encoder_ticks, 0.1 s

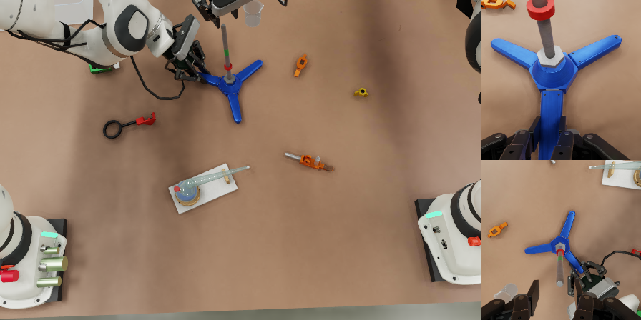R joints 27 29 31 -79 -15 106 -149, 439 8 308, 0 0 -100, -49 87 0, 45. L joints 4 53 -42 -109 -14 155 103, 468 83 17, -23 -55 -81, -93 38 0, 26. Camera -185 -6 1067, 34 0 -94, -5 -100 -2
2361,2381,2402,1144,1875,3256,350,45,2093,2647,1571,805,1886,3811,3218,26

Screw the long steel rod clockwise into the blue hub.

2362,2390,2404,1149,1870,3258,317,44,2093,2647,1571,805,1886,3811,3218,0
